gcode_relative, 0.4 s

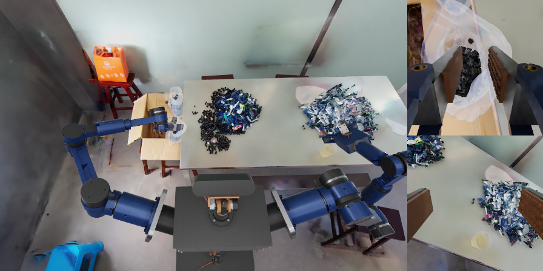R 321 -505 383, 80 -1 -60, 29 -87 40, 75. L 556 212 58, 56 -10 -82, -18 -98 0, 25. Camera -177 42 1191, 50 1 -86, -1 -100 -2

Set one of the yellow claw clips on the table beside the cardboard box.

T2 G91 G1 X29.5 Y-83.3 Z19.6 A1.7 B7.2 C-2.1 S26.7
